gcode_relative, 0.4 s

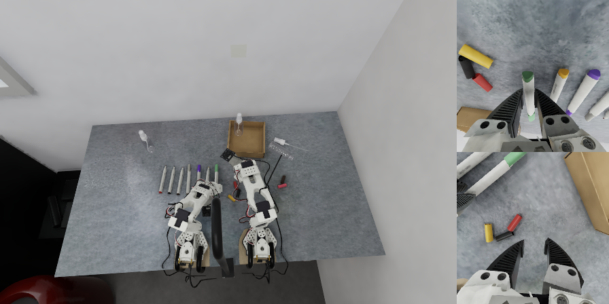R 212 -72 82, 22 5 -97, 75 -65 14, 24. L 179 40 30, 35 -15 -93, 7 99 -14, 11. Camera -135 -18 891, 48 0 -88, -4 -100 -2

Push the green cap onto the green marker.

T1 G91 G1 X-8.1 Y4.6 Z-10.1 A-7.8 B4.4 C40.7 S23.7
T2 G91 G1 X-0.3 Y-0.5 Z-15.0 A-0.1 B-0.4 C-0.1 S0.0
